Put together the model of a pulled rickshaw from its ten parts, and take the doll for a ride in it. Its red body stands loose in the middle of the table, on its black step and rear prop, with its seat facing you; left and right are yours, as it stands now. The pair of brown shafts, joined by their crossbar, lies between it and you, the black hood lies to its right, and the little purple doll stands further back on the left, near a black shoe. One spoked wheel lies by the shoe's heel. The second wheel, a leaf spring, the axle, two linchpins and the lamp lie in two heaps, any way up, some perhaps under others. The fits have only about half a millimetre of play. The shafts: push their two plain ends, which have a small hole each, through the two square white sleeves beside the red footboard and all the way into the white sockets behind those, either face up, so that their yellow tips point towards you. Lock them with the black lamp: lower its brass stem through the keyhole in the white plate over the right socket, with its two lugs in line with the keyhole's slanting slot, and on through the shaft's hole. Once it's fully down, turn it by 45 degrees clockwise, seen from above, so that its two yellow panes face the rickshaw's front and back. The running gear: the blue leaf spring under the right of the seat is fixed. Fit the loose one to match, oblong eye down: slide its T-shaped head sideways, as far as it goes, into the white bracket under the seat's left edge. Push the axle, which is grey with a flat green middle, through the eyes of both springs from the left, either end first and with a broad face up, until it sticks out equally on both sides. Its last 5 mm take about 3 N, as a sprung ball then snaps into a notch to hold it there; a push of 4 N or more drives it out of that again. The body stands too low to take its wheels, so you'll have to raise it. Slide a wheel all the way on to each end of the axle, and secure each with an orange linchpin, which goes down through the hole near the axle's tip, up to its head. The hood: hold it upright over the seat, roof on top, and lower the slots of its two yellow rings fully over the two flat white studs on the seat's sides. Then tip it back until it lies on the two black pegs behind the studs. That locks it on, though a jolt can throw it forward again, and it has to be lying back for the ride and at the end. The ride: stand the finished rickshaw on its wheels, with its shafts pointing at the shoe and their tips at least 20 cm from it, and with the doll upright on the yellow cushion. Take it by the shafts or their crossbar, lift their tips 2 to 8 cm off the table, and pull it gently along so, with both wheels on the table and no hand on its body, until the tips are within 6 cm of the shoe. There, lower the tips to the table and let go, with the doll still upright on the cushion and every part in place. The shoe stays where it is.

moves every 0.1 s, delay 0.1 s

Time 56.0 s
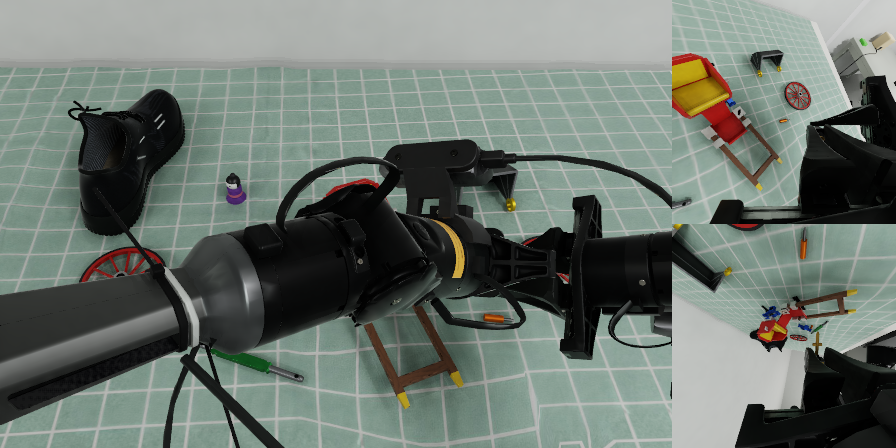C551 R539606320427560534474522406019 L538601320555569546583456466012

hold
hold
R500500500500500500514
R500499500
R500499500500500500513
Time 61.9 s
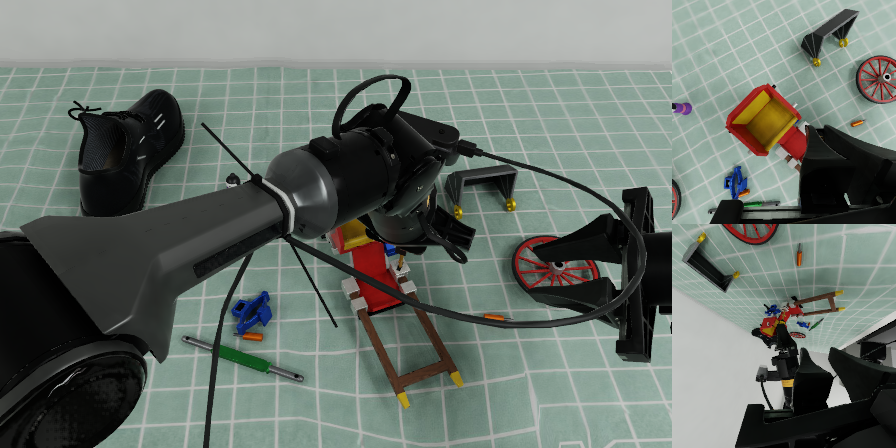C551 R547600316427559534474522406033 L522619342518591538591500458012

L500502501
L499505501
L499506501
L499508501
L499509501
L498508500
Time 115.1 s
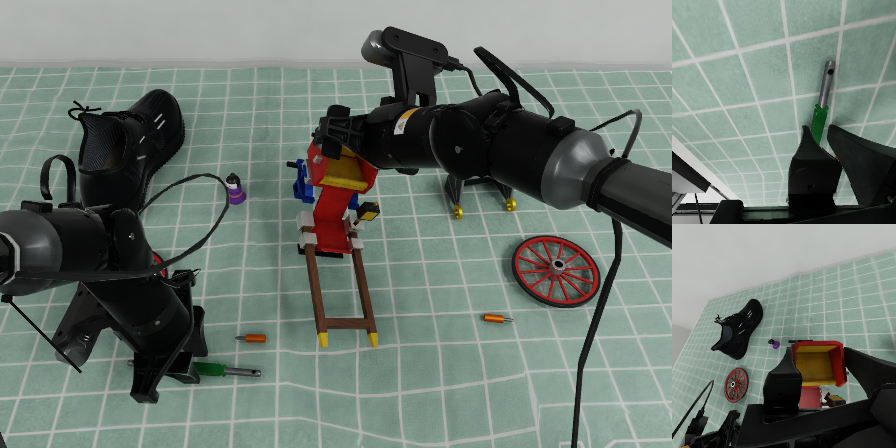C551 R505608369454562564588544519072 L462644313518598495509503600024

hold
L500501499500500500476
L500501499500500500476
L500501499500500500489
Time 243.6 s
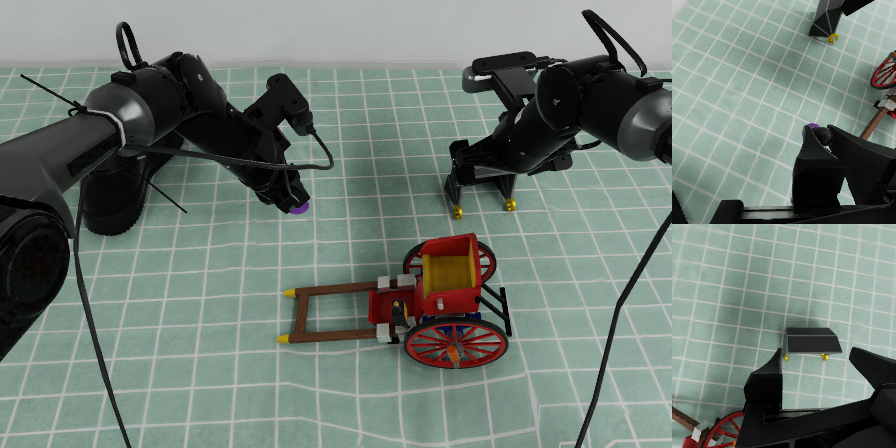C551 R555627376492590543598499519096 L490625364546586521547496412020

L522485475500504498490
L527483468500506498490
L520486478500504498490
L519486478500504498490
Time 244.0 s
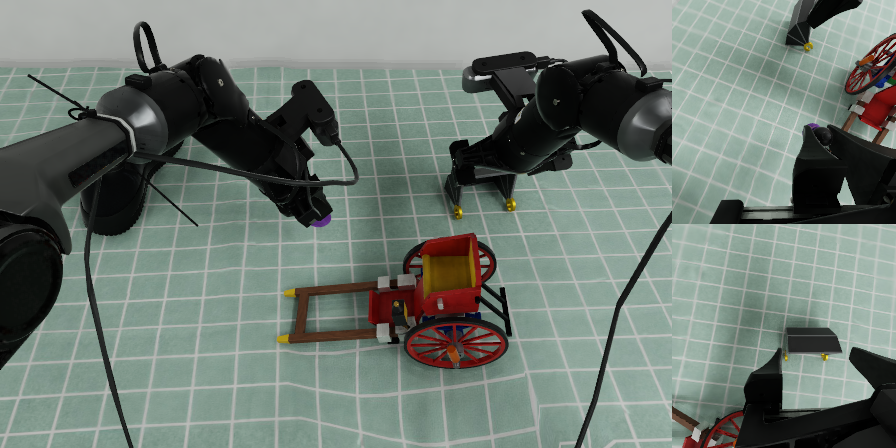C551 R555627376492590543598499519096 L498622356548586518542495410020

L519486474500504498490
L523484467500505498490
L518486476501504498490
L517486476501504497490
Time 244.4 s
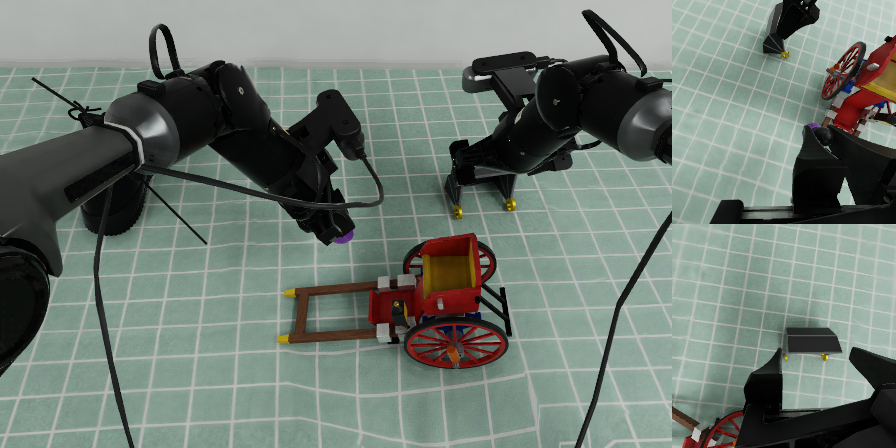C551 R555627376492590543598499519096 L505618346550586513536493407020

L516486473500504497490
L520485467500505497490
L515487477501504498490
L519485480502504497490
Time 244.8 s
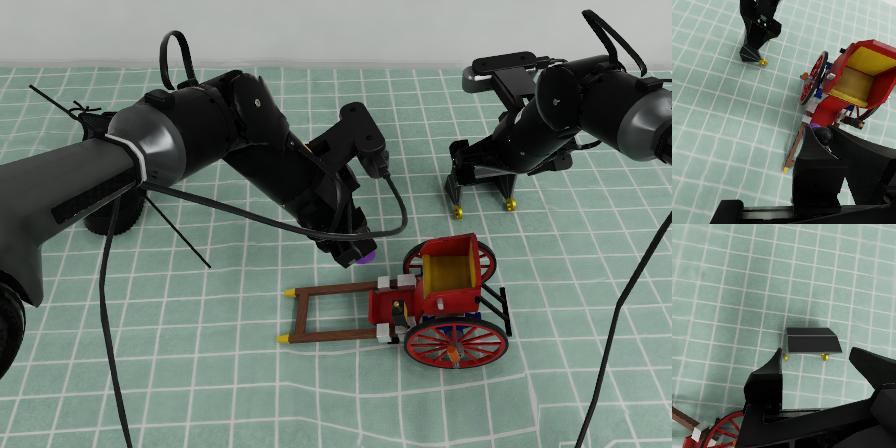C551 R555627376492590543598499519096 L510616337552585510531492405020

L524482481503505496490
L530480478503506495490
L522484484503504496490
L522485491503503496490
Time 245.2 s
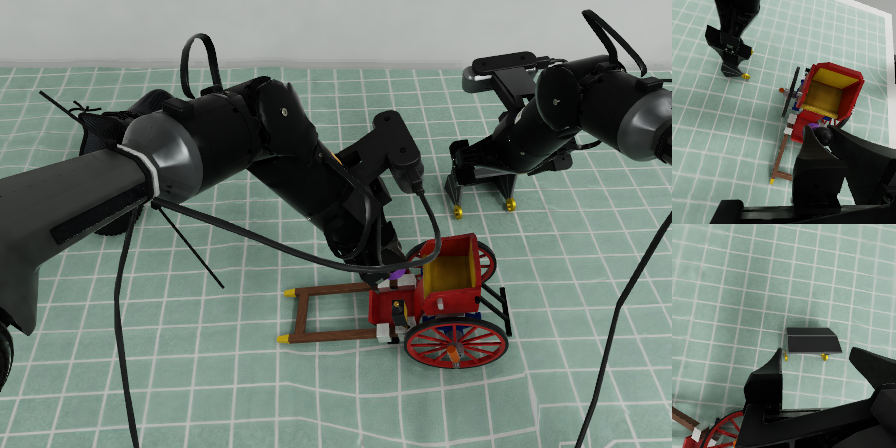C551 R555627376492590543598499519096 L519612329555583506523492403020

L523485497504503496490
L525485499504503495490
L523488500504503495490
L519493500503502496490
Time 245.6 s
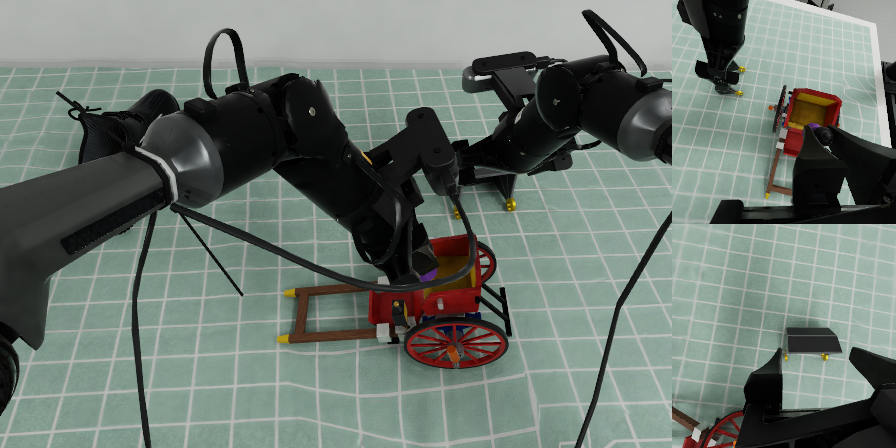C551 R555627376492590543598499519096 L526608326558581506519494402020

L514495501503501497490
L511498502
L508501503
L507504504
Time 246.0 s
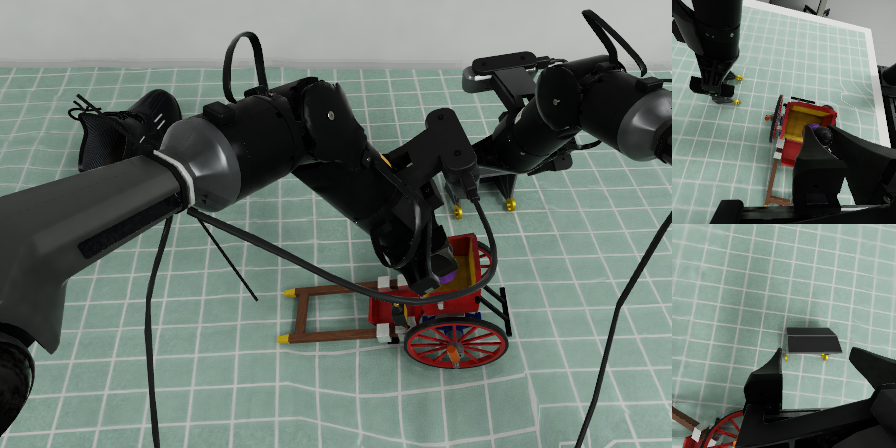C551 R555627376492590543598499519096 L529607325560580506517495402020

L506506503
L506507503
L504506502
L503504501
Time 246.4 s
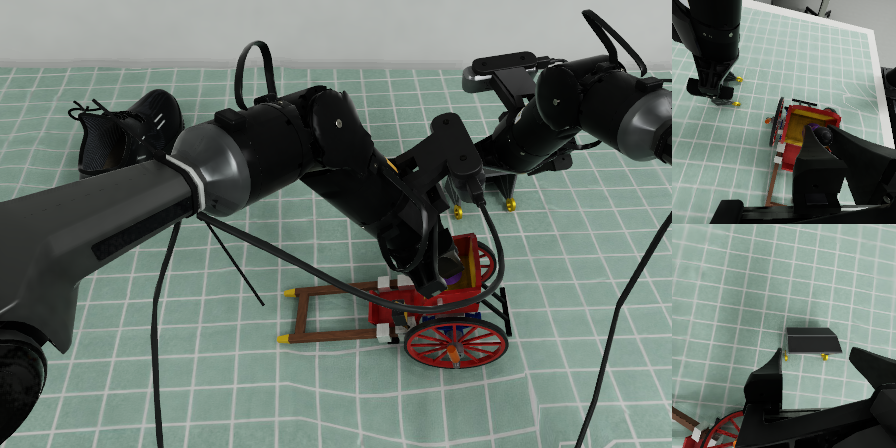C551 R555627376492590543598499519096 L531609326560579507518495402020

L502502501
L501501501
L501501502
L501501502
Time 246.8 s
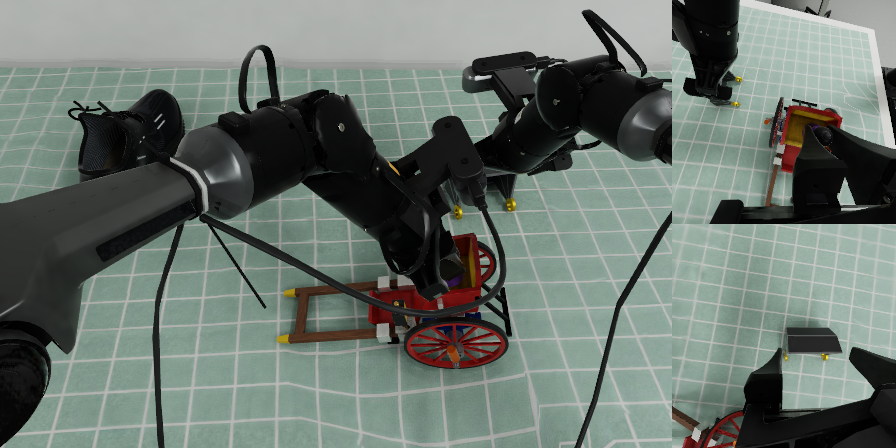C551 R555627376492590543598499519096 L531609326560579507517495402020

L501501501
hold
hold
hold
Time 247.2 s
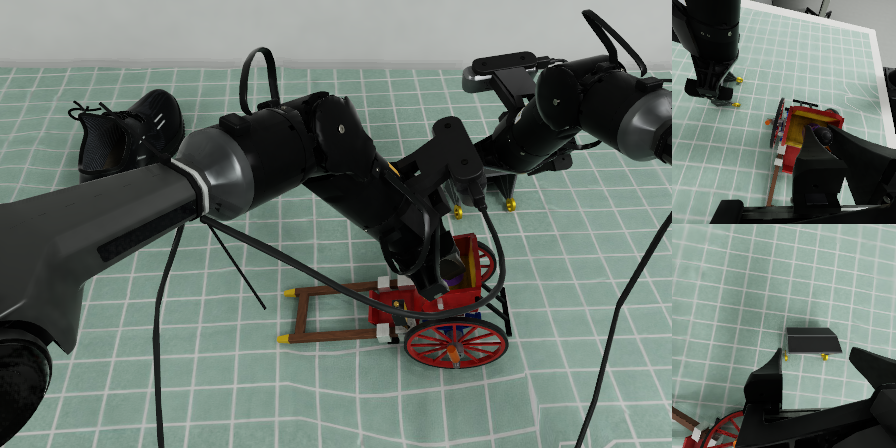C551 R555627376492590543598499519096 L532610326561579507518496402020

hold
L501502502
L501504505
L502506505
L502505504
L502503504
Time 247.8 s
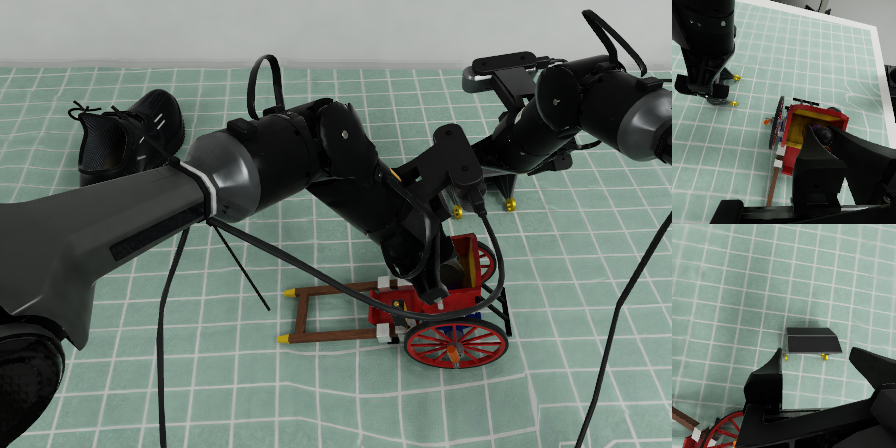C551 R555627376492590543598499519096 L532612326560580506517495402020

L502504503
L502506502
L502507501
L502505500
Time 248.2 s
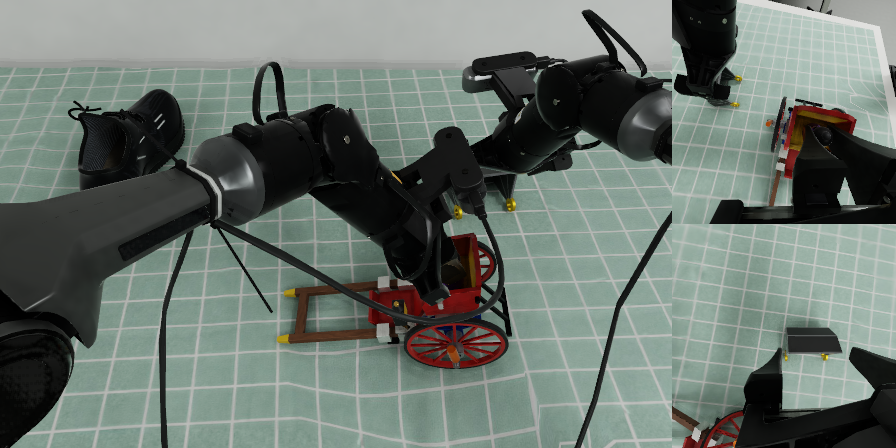C551 R555627376492590543598499519096 L533614327561579507517496402020

L501502500
hold
L499502500
L499502500
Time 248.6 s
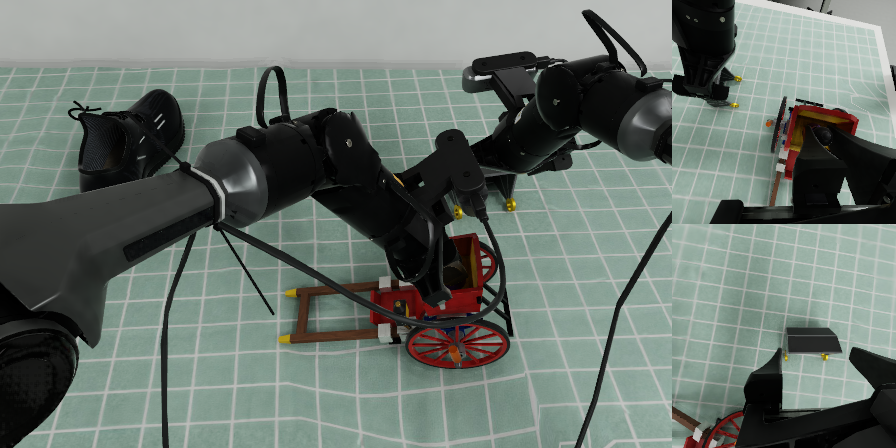C551 R555627376492590543598499519096 L533614327561579508517496402020

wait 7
L500501500500500500514
L500500500
L500500500500500500509
L501496501
L501495501
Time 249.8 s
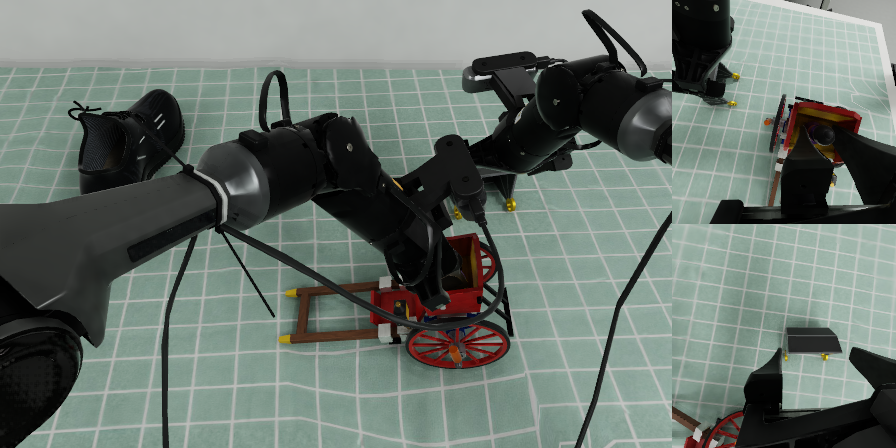C551 R555627376492590543598499519096 L533615327560579507517495402032

L501495501
L501495501
L492485500
L483475499501499500500
L474475497498493503500
L469480496496487505500
L469490496495481507500
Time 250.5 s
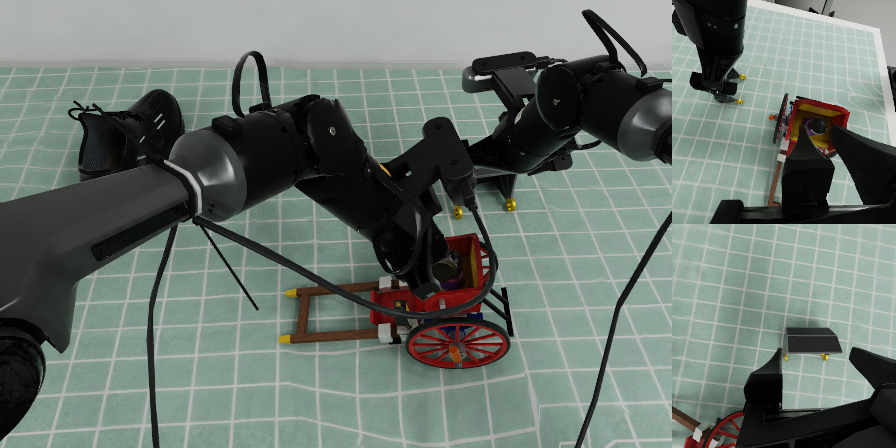C551 R555627376492590543598499519096 L529610327560580509521496402031

L472496496495479507500
L473497498496478506500
L475496499497477505500
L476495500498477504500
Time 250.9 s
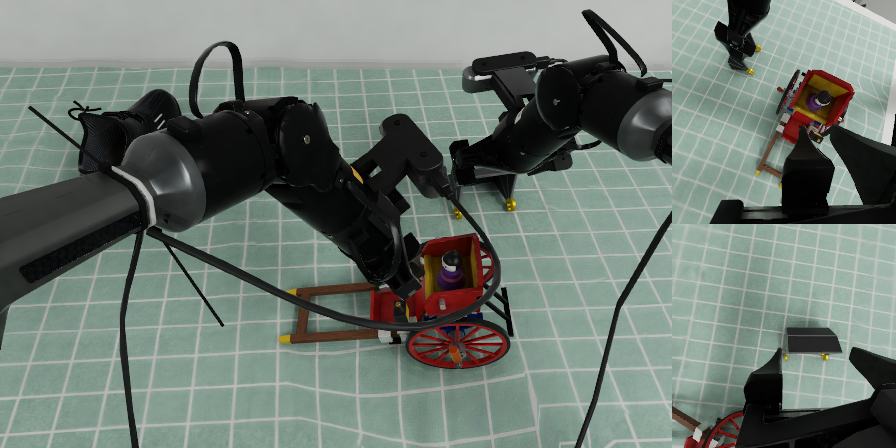C551 R555627376492590543598499519096 L519609326550585516543492410031

L476495501499476503500
L476498502500476503500
L477500502500476503500
L478504503500476502500
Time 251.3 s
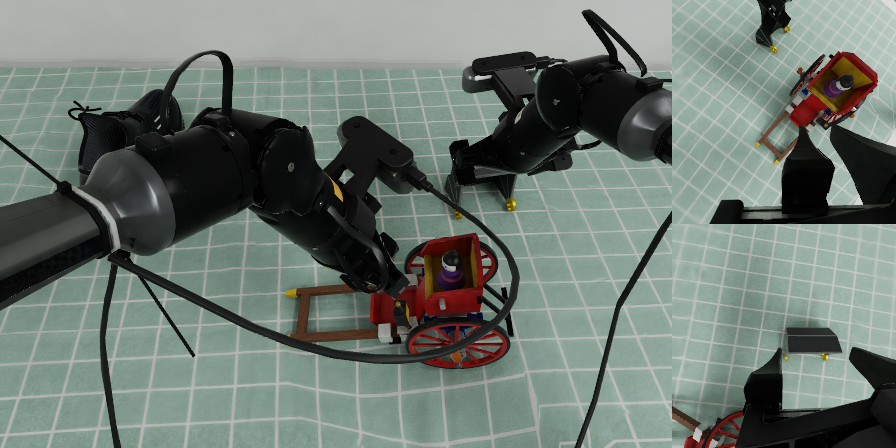C551 R555627376492590543598499519096 L511610326539588525566492425031

L479507503500476502500
L479512504500477502495
L480516505500477503495
L480520505500477503500
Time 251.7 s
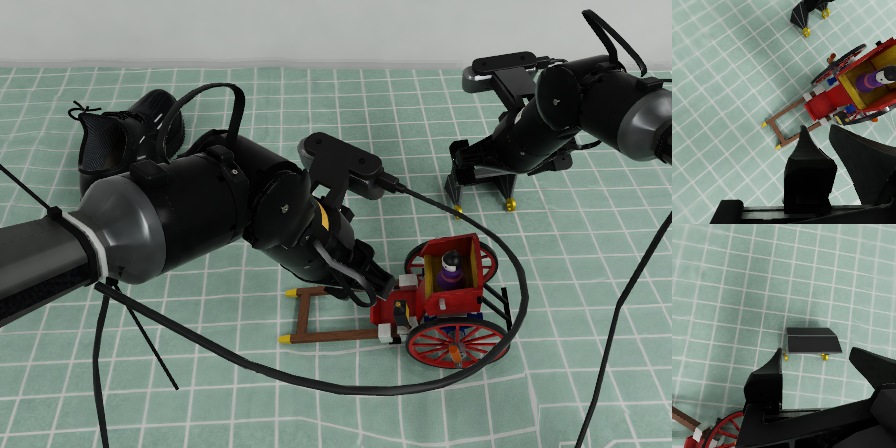C551 R555627376492590543598499519096 L505614326529590531582493443029

L481524504500476503500
L483527503500478503500
L486526503500481502500
L488522503501485502500
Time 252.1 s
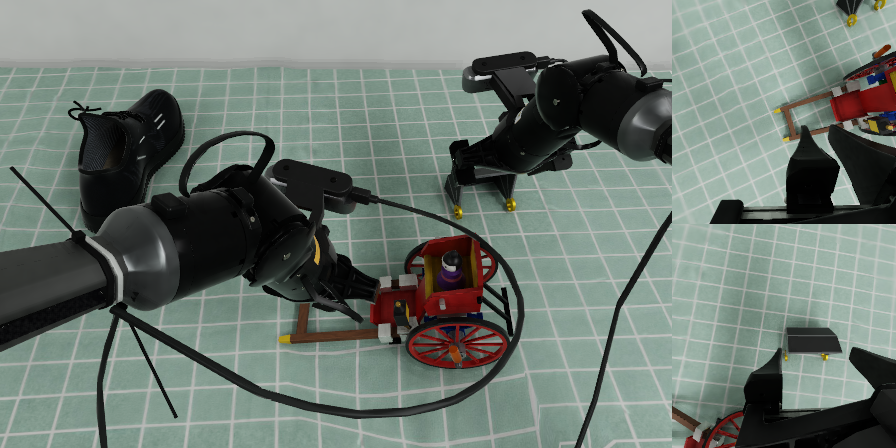C551 R555627376492590543598499519096 L497622327515592537595497469027

L493513502501490501500
L495510502501492501500
L496510501501493501500
L496511500501494501500
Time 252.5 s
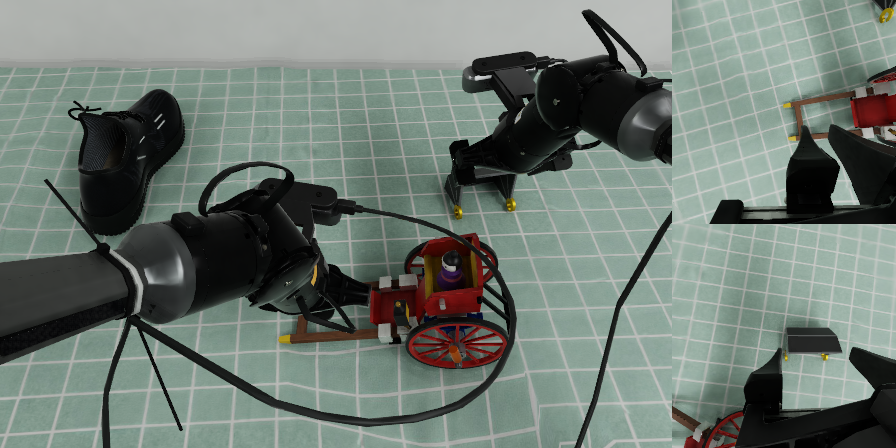C551 R555627376492590543598499519096 L494627327509592538598498480027

L496510500501494501500
L496509500502495500500
L496508501502495500500
L497509501501495501500
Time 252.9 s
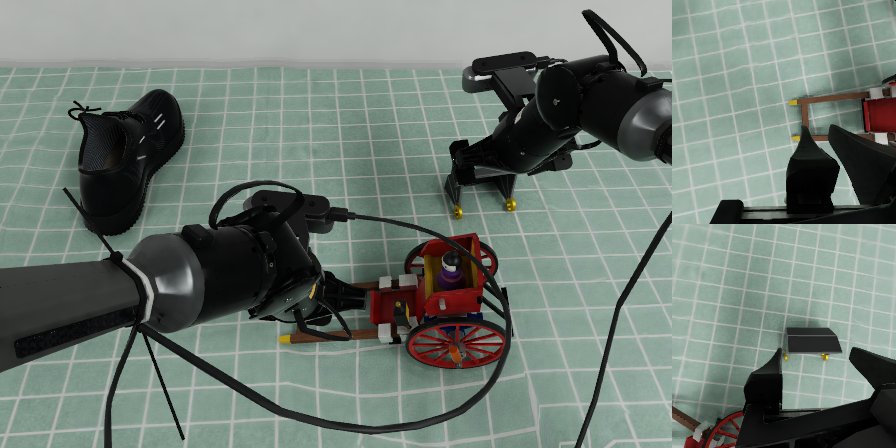C551 R555627376492590543598499519096 L492630327505592539599499489027

L498507501501496501500
L499504500
hold
hold
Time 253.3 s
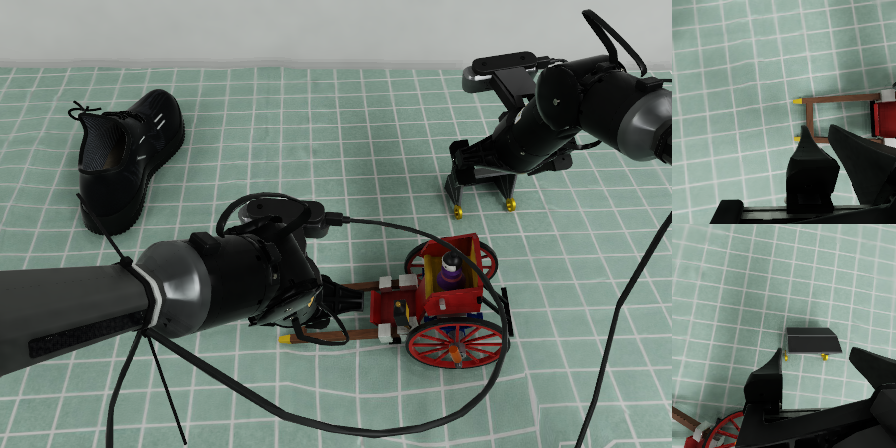C551 R555627376492590543598499519096 L491632327503592540600499493027

hold
L501509504
L502516507
L502518507
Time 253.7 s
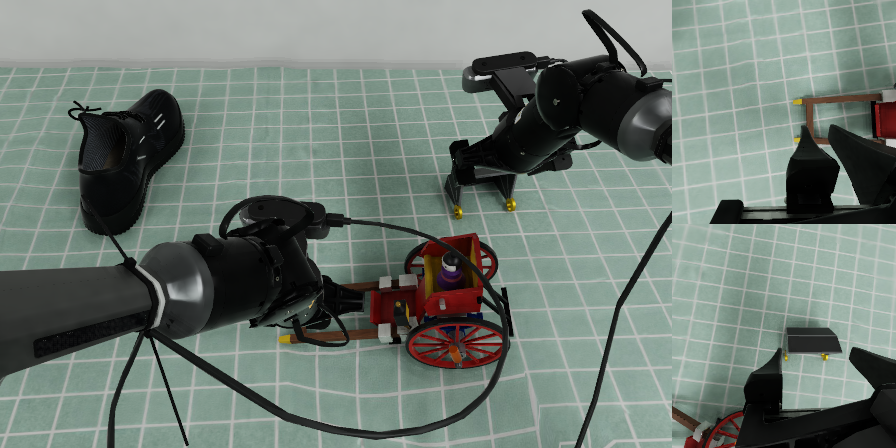C551 R555627376492590543598499519096 L492633327503591540600500493027

L501516507
L500513508
L499511508
L499508507
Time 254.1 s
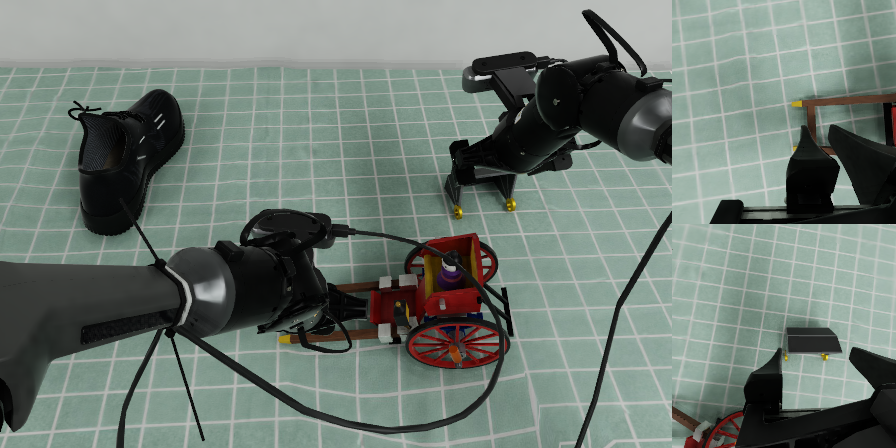C551 R555627376492590543598499519096 L493639329503592540600500492027

L499507507
L500506507
L500507507
L500506507
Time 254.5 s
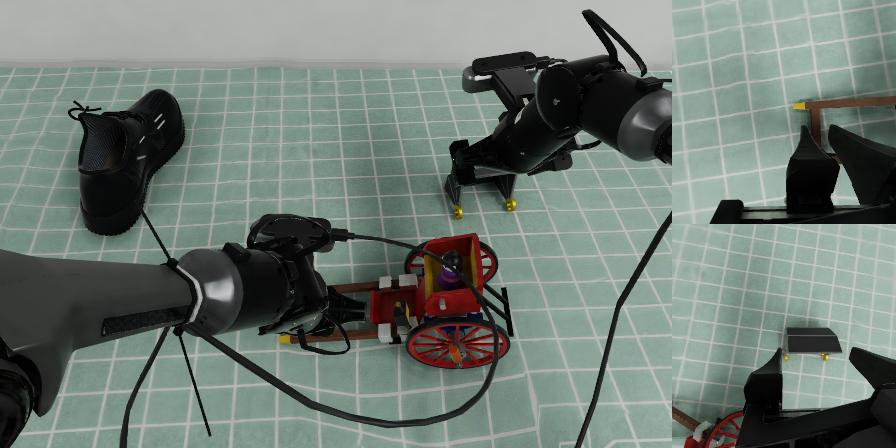C551 R555627376492590543598499519096 L493642330503592540600500492027

L500502506
L499499505
L499498505
L499498505
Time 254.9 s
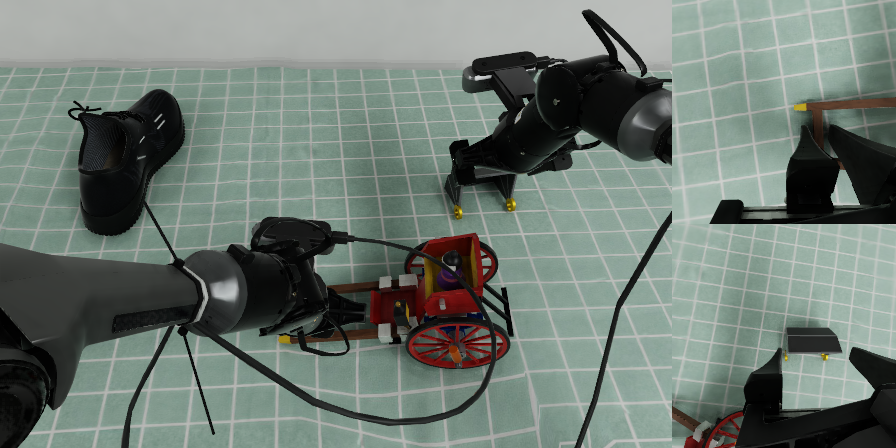C551 R555627376492590543598499519096 L493644330503592540600501492027

L500498504
L500498504
L501499502
hold
hold
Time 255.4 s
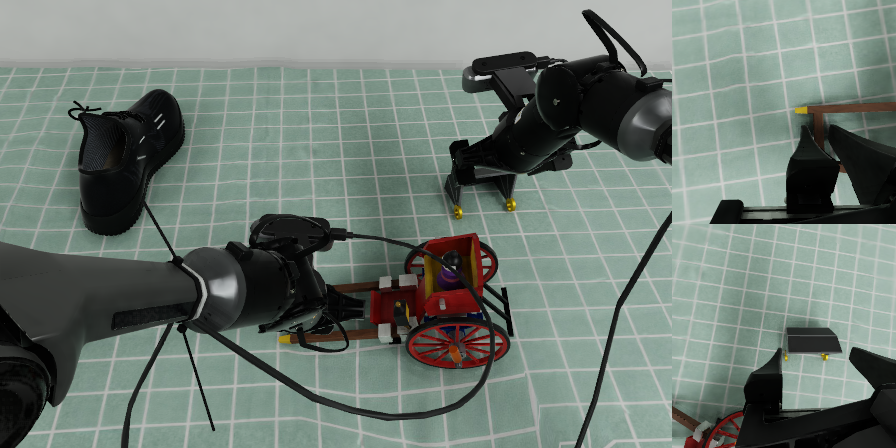C551 R555627376492590543598499519096 L492643331503591540600500493027

L500500500500500500495
L500500500500500500495
L500500500500500500492
L500500500500500500492
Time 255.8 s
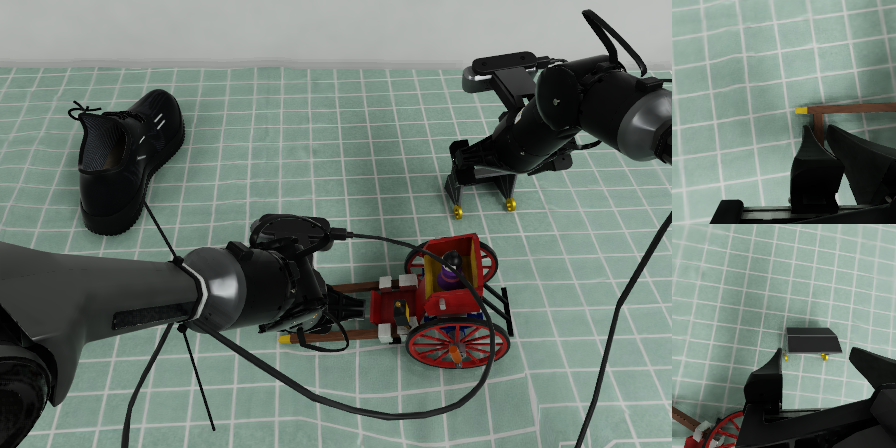C551 R555627376492590543598499519096 L492643331503591541600500493021

L500500500500500500492
L500500500500500500494
L500500500500500500495
L500500500500500500495
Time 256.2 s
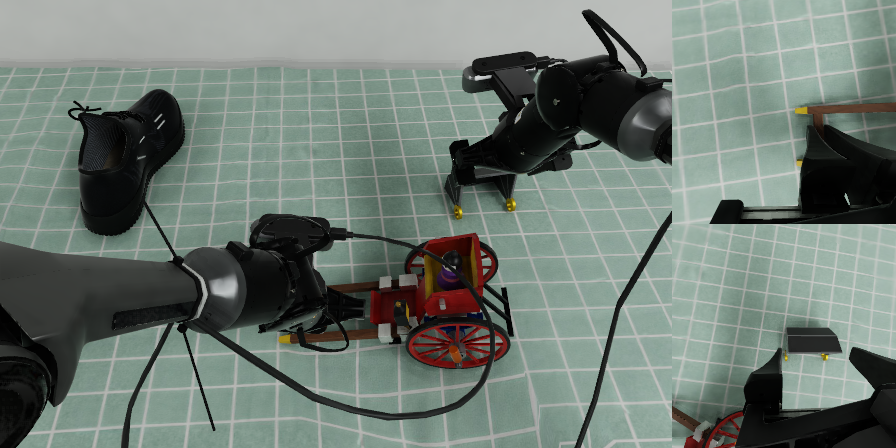C551 R555627376492590543598499519096 L492643331503591541600500493012

L500500500500500500495
L500500500500500500495
L500500500500500500506
hold
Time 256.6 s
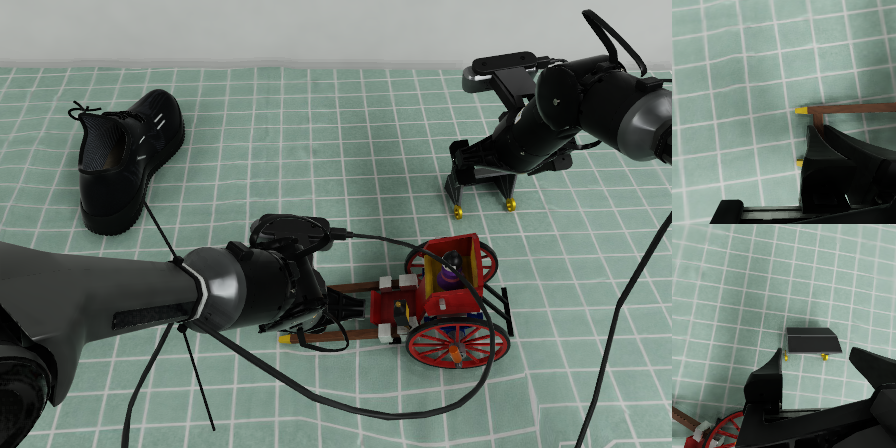C551 R555627376492590543598499519096 L492643331503591541600500493011

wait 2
R499509505500501501500
R499516509
R499518510
R499520511
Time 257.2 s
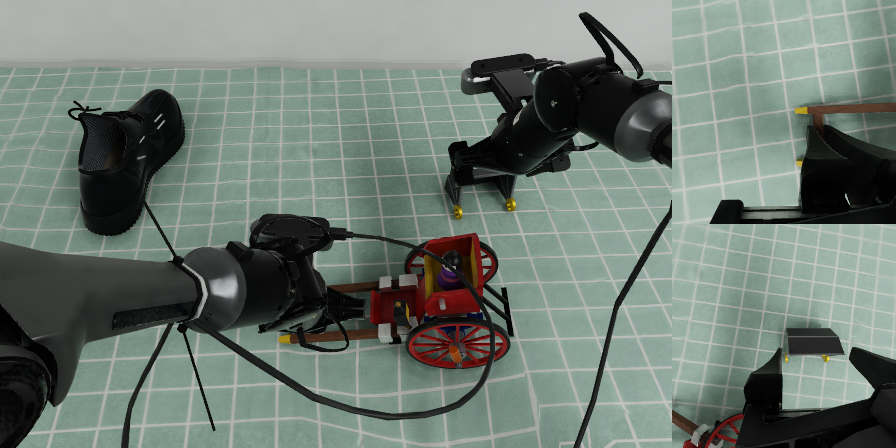C551 R555629376492590542598499519096 L492643331503591541600500493011

R499518511501500502500
R498515511
R499513510
R498511508
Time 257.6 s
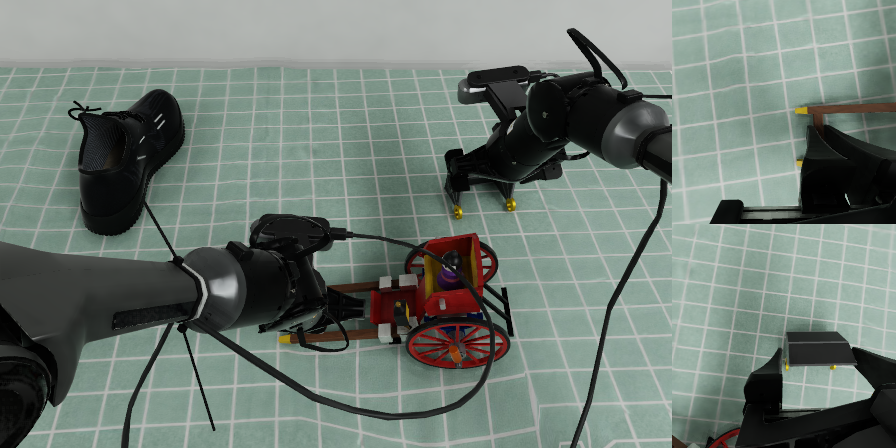C551 R554634378492590542598501518096 L492643331503591541600500493011

R498511508
R498511508
R498511508
R499509506
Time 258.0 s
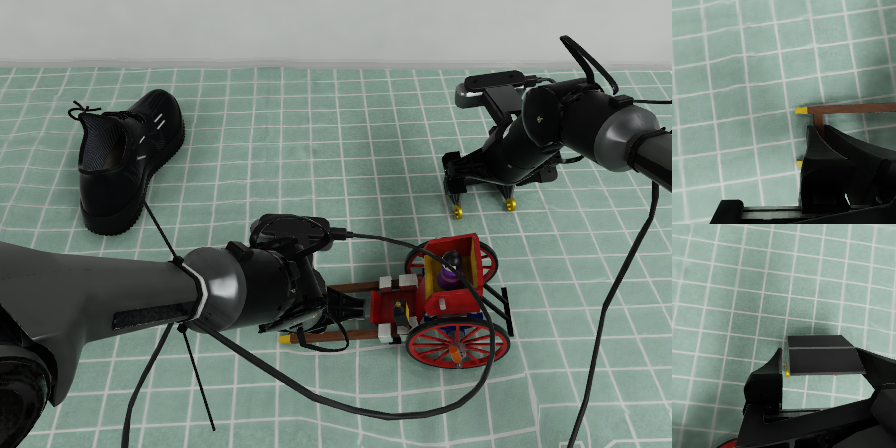C551 R554637380491590542598501518096 L492643331503591541600500493011

R499506505
R499504504
R499503504
R499504503
R499504503
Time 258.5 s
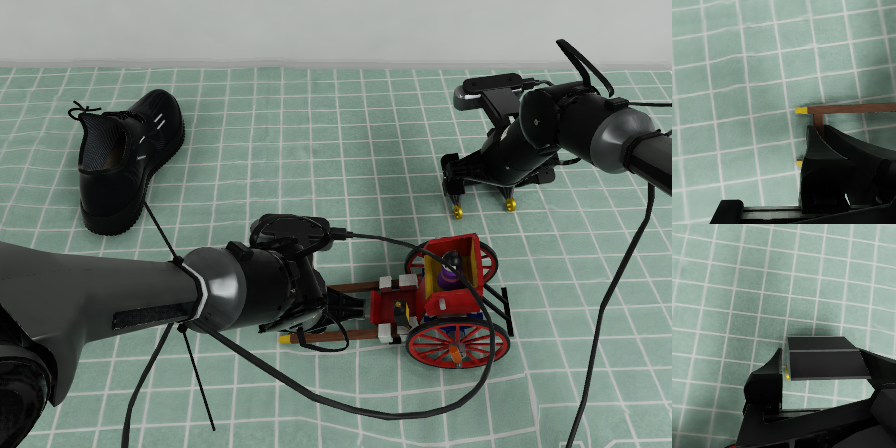C551 R554638381491590542598501518096 L492643331503591541600500493011

R499503503
R500502502
hold
hold
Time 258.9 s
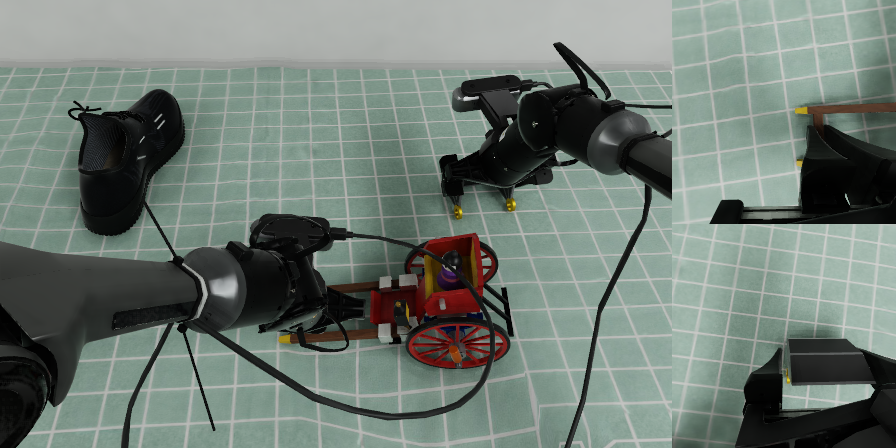C551 R554639381491590543598501519096 L492643331503591541600500493011

hold
R500500500500501500460
R500500500500501500460
R500500500500500500460
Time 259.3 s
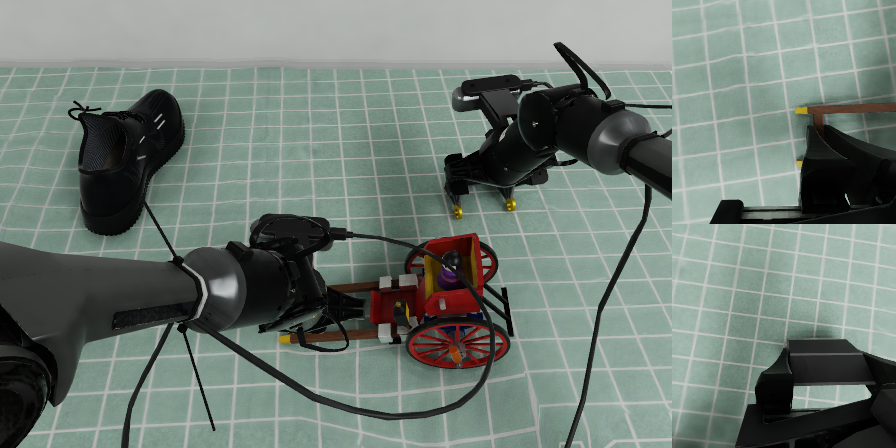C551 R554639381491590543598501519081 L492643331503591541600500493012

R500500500500500500460
R500500500500500500460
R500500500500501500460
hold
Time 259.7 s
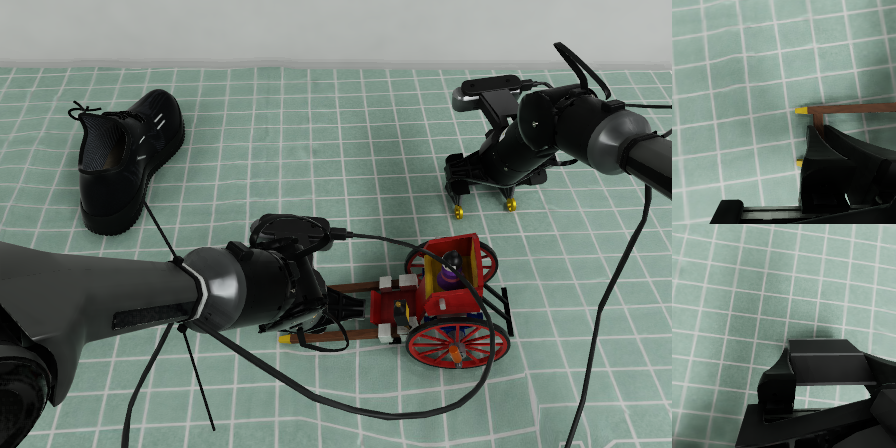C551 R554639381491590543598501519079 L492643331503591541600500493012

hold
hold
hold
R501486500501500499490 L499496500501500502500
R503472501502500499490 L498493500501501504500
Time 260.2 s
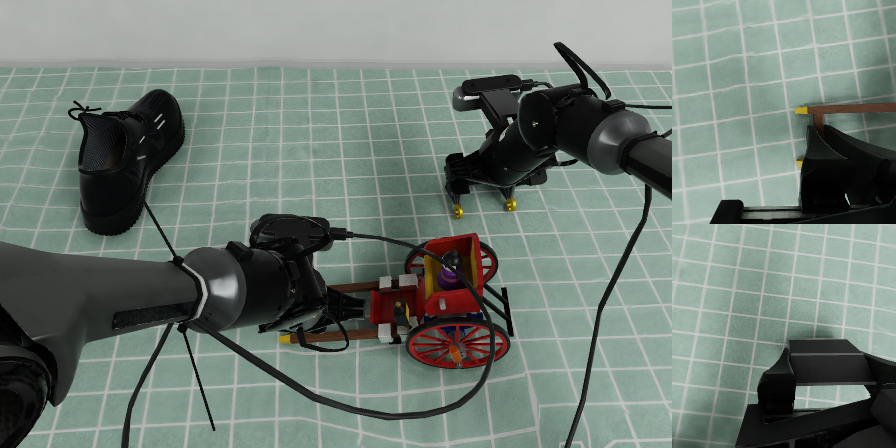C551 R554639382491590543598502518079 L492643331503591541600500493012

R510464507509501496490 L498493502500502505500
R517459513516503494490 L500493504500503505500
R520457517521503494490 L502494510500507503500
R518458518523502494490 L505497514500510501500
